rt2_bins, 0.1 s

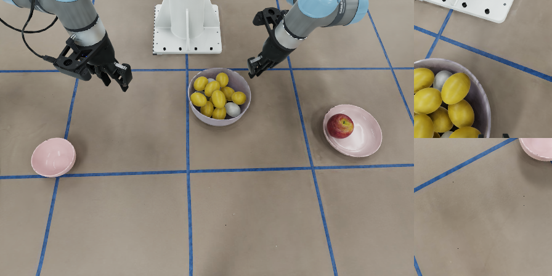R 387 -207 170, 6 9 -99, -44 -89 -10, 56. L 320 211 129, -11 -25 -96, -40 90 -19, 23. Camera 851 -3 802, -42 6 -91, 5 100 5

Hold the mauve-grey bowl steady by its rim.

0 128 128 128 128 128 128 93 128 128 127 128 128 128 185
